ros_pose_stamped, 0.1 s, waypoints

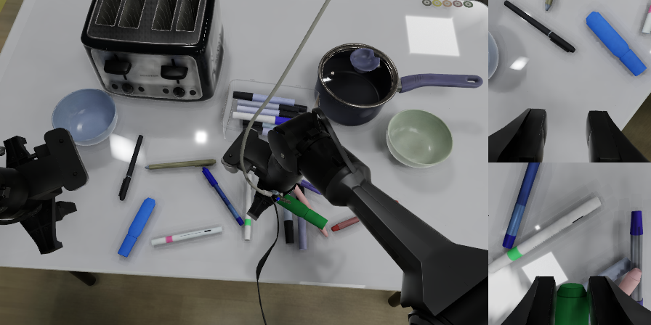R 343 -55 80, 6 11 -99, 84 -54 -1, 20. L 284 265 184, 31 -3 -95, -87 -40 -27, 25. Camera 111 -14 692, 42 1 -91, 3 -100 0
right_pose: {position: {x: 0.3425, y: -0.0549, z: 0.0800}, orientation: {x: -0.874, y: -0.481, z: -0.054, w: 0.034}}
right_gripper: {position: 0.0198}
left_pose: {position: {x: 0.2841, y: 0.2649, z: 0.1841}, orientation: {x: -0.826, y: 0.542, z: -0.140, w: 0.072}}
left_gripper: {position: 0.0255}

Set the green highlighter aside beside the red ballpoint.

right_pose: {position: {x: 0.3620, y: -0.0968, z: 0.1013}, orientation: {x: -0.855, y: -0.514, z: -0.058, w: 0.037}}
right_gripper: {position: 0.0000}
left_pose: {position: {x: 0.2843, y: 0.2646, z: 0.1838}, orientation: {x: -0.826, y: 0.542, z: -0.140, w: 0.071}}
left_gripper: {position: 0.0262}
